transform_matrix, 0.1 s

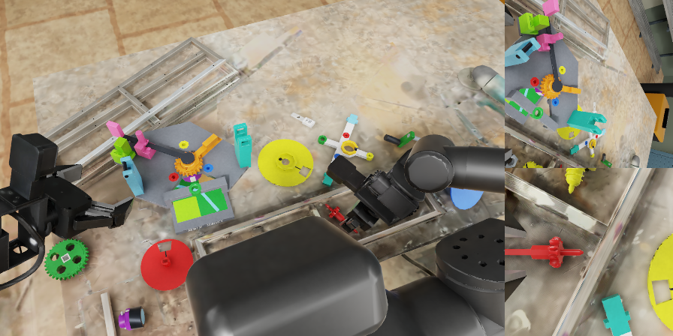R 264 -309 33, 19 8 -98, 45 -89 1, 34. L 376 160 327, 50 -65 -57, -80 -61 -1, 106. Camera 12 44 877, 48 -18 -86, -35 -94 0
right matrix: 0.873 0.450 0.187 0.264 0.443 -0.893 0.080 -0.309 0.202 0.013 -0.979 0.033; gripper: 0.034
left matrix: 0.345 -0.795 0.498 0.376 -0.460 -0.606 -0.649 0.160 0.818 -0.005 -0.575 0.327; gripper: 0.106

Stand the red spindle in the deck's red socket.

right matrix: 0.874 0.450 0.185 0.264 0.443 -0.893 0.082 -0.308 0.202 0.011 -0.979 0.025; gripper: 0.033
left matrix: 0.344 -0.796 0.499 0.376 -0.461 -0.606 -0.649 0.160 0.818 -0.007 -0.575 0.327; gripper: 0.107
